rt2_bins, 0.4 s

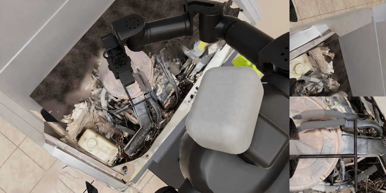R 426 -15 199, -16 6 -98, 42 91 -1, 26. L 273 435 328, 75 -32 -57, -39 -92 1, 92. Camera 195 125 1210, 10 -12 -99, -77 -63 0

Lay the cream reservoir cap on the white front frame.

0 118 73 150 129 128 129 182 128 128 128 128 128 128 0
